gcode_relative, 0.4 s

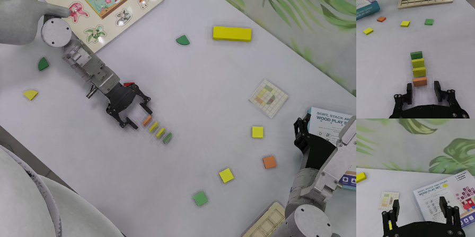R 462 -205 193, 80 16 -57, 17 -98 -3, 71. L 288 120 18, -3 -88 -48, -100 6 -4, 40. Camera 166 -95 1004, 17 14 -98, 63 -77 0

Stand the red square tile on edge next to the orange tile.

T2 G91 G1 X1.6 Y13.0 Z11.6 A14.0 B-5.6 C-6.9 S40.5
